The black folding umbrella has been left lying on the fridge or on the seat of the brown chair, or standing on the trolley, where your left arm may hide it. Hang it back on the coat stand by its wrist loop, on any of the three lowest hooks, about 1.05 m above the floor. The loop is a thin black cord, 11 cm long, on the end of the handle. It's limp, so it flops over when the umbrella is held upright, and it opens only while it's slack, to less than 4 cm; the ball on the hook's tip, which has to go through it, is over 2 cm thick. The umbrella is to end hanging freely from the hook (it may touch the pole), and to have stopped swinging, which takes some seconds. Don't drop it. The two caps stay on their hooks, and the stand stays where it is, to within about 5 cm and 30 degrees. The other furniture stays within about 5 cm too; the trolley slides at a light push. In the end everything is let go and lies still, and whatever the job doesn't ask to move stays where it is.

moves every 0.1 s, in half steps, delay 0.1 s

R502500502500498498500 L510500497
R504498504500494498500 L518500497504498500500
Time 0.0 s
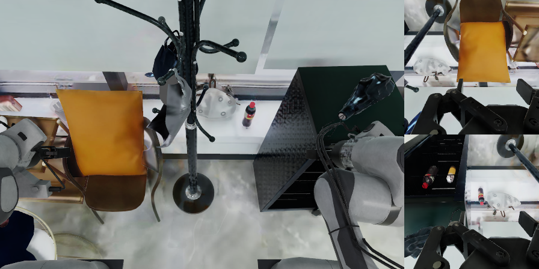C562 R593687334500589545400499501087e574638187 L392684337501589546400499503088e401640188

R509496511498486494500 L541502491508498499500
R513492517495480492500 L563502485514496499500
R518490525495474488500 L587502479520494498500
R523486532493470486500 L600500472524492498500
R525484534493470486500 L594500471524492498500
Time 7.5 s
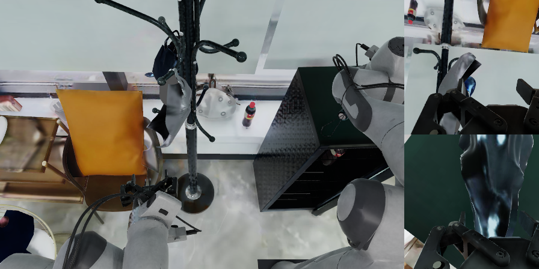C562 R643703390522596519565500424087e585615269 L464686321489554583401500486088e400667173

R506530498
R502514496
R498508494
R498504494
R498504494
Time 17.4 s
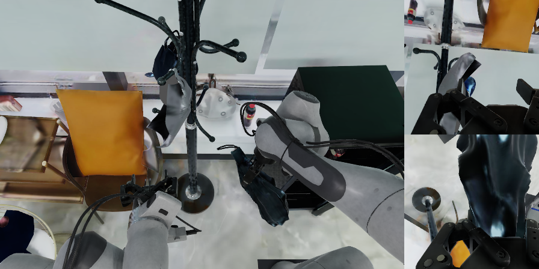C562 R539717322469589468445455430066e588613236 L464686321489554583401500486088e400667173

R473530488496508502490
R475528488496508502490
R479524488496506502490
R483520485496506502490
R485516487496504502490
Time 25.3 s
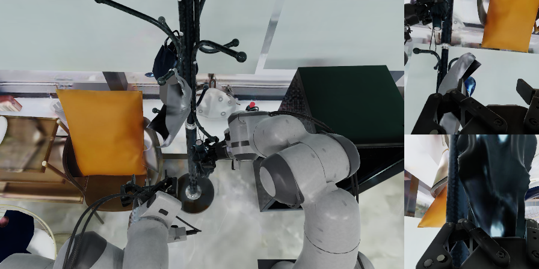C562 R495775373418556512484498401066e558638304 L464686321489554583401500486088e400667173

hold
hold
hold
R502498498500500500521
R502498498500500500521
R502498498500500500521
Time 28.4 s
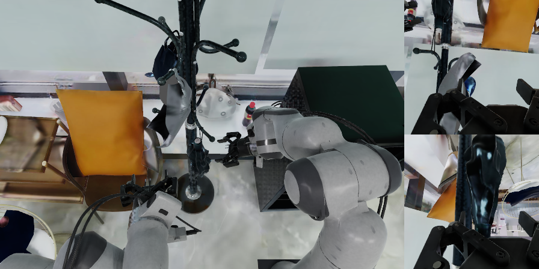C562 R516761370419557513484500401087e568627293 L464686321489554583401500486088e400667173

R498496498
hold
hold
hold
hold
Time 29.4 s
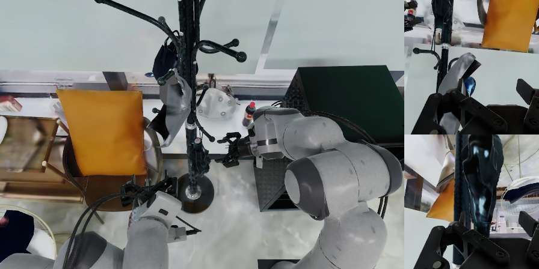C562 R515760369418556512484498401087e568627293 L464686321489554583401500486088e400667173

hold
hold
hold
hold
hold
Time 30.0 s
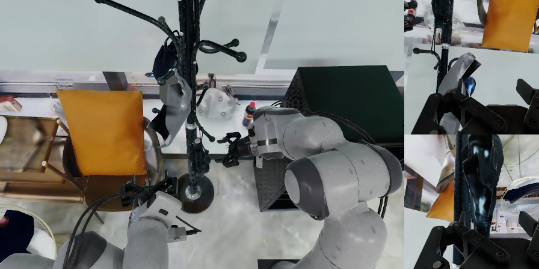C562 R515760370418556512484498401087e568627293 L464686321489554583401500486088e400667173

done
